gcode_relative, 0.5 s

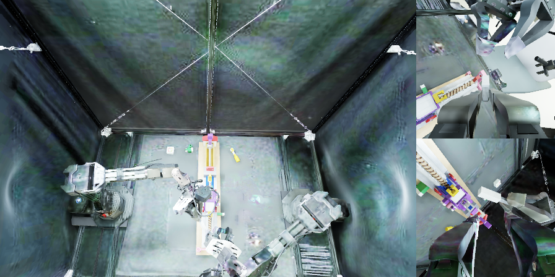R -134 -17 291, 58 46 -67, 22 71 67, 29. L -78 37 267, -67 -43 -61, -73 53 43, 8. Camera -208 17 1216, 45 -1 -89, 2 -100 2

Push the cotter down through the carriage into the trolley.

T1 G91 G1 X4.4 Y-20.6 Z2.3 A6.0 B8.0 C-7.4 S30.0
T2 G91 G1 X-2.2 Y-11.4 Z-0.3 A-0.5 B0.7 C13.3 S0.0
